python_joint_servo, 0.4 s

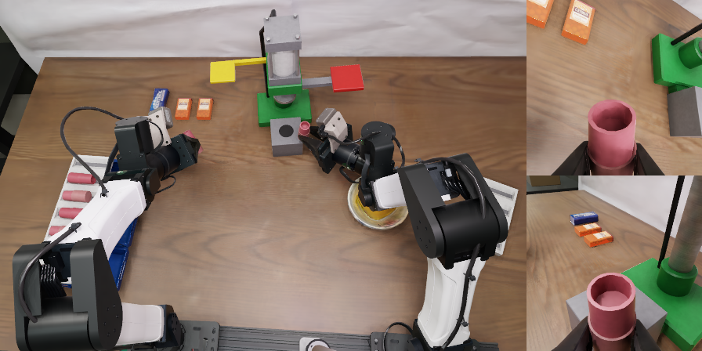R joints 16 121 50 56 -38 -11, 444 -18 106, 57 80 -21, 82 -57 4, 25. L joints 7 87 45 -2 21 -20, 398 241 129, 71 -27 -65, 11 -87 48, 25. Camera -6 -4 856, 41 10 -90, 6 -100 -8
right.servo_j([0.277, 2.115, 0.868, 0.976, -0.666, -0.201])
right.gripper.move(0.025)
left.servo_j([0.114, 1.522, 0.781, -0.033, 0.363, -0.344])
left.gripper.move(0.025)

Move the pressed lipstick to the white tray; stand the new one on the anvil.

right.servo_j([0.364, 2.194, 1.029, 0.886, -0.387, -0.113])
right.gripper.move(0.019)
left.servo_j([0.346, 1.603, 1.240, -0.686, 0.290, -0.576])
left.gripper.move(0.018)
